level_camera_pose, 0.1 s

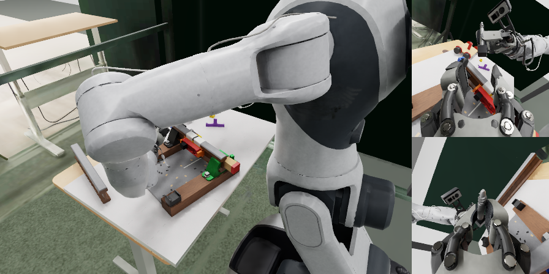R -141 455 821, -90 -1 -44, -24 85 47, 13. L -147 476 726, 13 -5 99, 86 -49 -14, 35. Camera 698, 0 60 80, 100 0 0
R465614455410499456476585547013 L463619431513495599586451486035

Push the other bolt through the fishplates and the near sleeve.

R464613455410498456475585547000 L464619433514494599586451485035
